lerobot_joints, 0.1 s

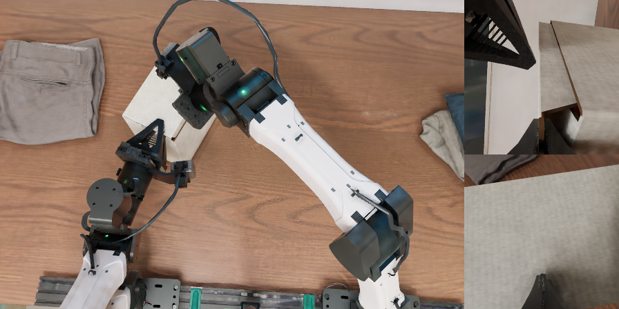R joints 45 121 118 -51 -7 -9, 372 148 231, 34 50 -80, 83 -56 0, 0. L joints -3 57 8 47 14 83, 314 197 214, 96 -28 -4, -7 -10 -99, 3. Camera 48 39 921, 29 2 -96, 6 -100 0
{"right_j1.pos": 45.4, "right_j2.pos": 120.6, "right_j3.pos": 117.8, "right_j4.pos": -50.5, "right_j5.pos": -7.4, "right_j6.pos": -9.1, "right_grip.pos": 0, "left_j1.pos": -2.8, "left_j2.pos": 56.7, "left_j3.pos": 7.6, "left_j4.pos": 47.1, "left_j5.pos": 14.4, "left_j6.pos": 83.0, "left_grip.pos": 3}

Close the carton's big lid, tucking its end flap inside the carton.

{"right_j1.pos": 45.5, "right_j2.pos": 121.4, "right_j3.pos": 118.7, "right_j4.pos": -51.6, "right_j5.pos": -7.1, "right_j6.pos": -9.1, "right_grip.pos": 0, "left_j1.pos": -2.6, "left_j2.pos": 55.8, "left_j3.pos": 7.5, "left_j4.pos": 46.5, "left_j5.pos": 14.0, "left_j6.pos": 83.1, "left_grip.pos": 19}
